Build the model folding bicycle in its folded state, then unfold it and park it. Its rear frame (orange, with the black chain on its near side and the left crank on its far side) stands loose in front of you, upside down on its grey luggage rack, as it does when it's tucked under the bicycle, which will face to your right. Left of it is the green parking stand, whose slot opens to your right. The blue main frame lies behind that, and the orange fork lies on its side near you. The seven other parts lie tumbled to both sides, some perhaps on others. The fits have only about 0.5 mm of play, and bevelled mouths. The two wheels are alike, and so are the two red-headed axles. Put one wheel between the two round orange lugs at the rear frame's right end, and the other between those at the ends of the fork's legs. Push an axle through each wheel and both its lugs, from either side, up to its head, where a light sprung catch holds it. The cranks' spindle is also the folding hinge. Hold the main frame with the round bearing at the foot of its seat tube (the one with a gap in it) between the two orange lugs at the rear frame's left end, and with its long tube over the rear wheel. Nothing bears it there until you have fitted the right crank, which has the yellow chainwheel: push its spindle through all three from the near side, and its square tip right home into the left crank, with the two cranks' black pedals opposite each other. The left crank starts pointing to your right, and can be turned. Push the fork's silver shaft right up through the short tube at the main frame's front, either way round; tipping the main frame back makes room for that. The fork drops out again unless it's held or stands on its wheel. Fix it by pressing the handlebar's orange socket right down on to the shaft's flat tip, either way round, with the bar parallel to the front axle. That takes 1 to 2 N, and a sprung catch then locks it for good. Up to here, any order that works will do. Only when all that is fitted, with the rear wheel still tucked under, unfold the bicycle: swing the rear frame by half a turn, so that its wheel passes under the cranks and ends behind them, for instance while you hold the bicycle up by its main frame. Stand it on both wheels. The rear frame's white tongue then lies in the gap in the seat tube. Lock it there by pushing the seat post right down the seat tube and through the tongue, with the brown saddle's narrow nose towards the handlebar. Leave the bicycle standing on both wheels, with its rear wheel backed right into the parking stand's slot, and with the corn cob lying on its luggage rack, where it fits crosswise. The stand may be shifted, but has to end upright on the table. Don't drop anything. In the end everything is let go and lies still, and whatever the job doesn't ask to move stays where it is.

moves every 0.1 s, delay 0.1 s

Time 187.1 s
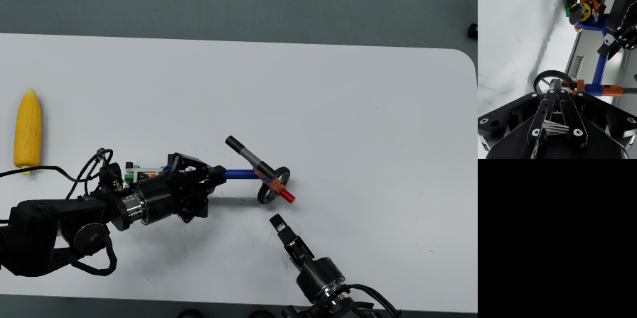C573 R517748294449529581532594487000e588699202 L492732311579543544499430572018e408655264

L501502499500501500514
L501502499500501500512
L501502499500501500509
L502502498
L501502498
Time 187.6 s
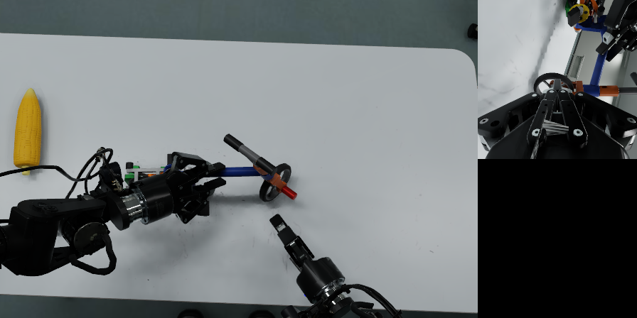C573 R517748294449529581532594487000e588699202 L492732311579543544499430571029e408655264

L501501498
L488490492
L476478485
L479482494
L491491503
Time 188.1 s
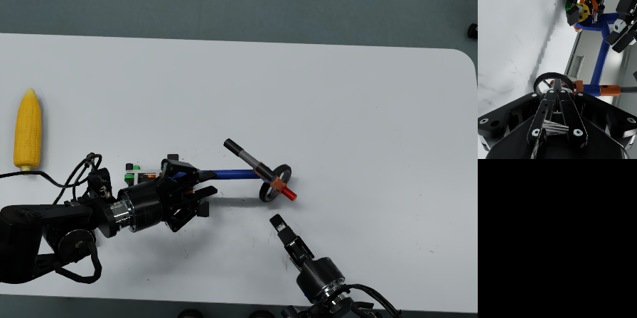C573 R517748294449529581532594487000e588699202 L487728306580544542500431572029e404651262

L498497502
L499498501
L499498501
L500498501
hold
hold
